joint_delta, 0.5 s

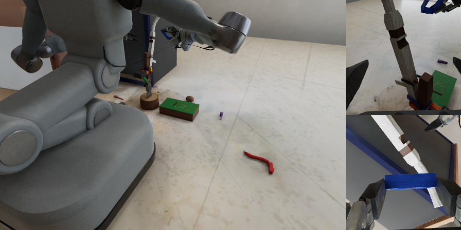R joints -46 22 -7 107 -78 24 26, 463 -97 483, 41 90 -16, -52 38 76, 58. L joints -105 61 146 -123 -19 30 48, 424 68 455, 54 -79 -27, -82 -57 2, 101. Camera -670 -640 755, 76 33 -56, 40 -92 0

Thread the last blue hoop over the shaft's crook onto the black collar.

R602565497433366529618459 L501493503500495499495501
